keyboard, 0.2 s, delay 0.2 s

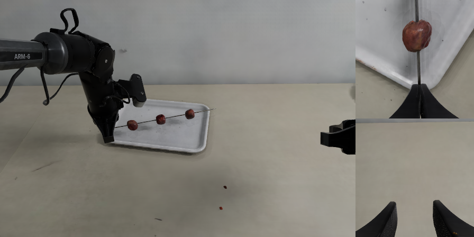R 301 316 347, -3 57 82, 100 0 3, 37. L -167 406 470, -8 96 26, 28 27 -92, 2. Camera 459, -1 63 77, 100 1 0

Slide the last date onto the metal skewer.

L> a7 w21 i1 e7 x2
